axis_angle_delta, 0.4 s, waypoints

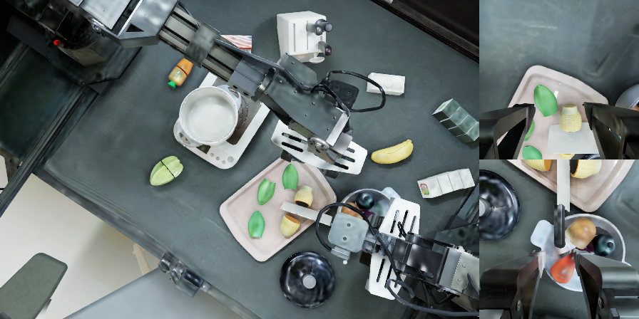R -54 -220 103, -3 16 -99, 97 24 1, 29. L 12 -66 88, -1 -13 -99, 18 -98 12, 49. Camera -108 8 731, 8 6 -99, 54 -84 -1

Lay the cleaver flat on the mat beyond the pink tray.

right position: -0.3 0.6 0.3; rotation: 0.92 0.39 0.00 1.0; gripper: 3.0
left rotation: -0.33 -0.65 -0.68 0.1; gripper: 4.9
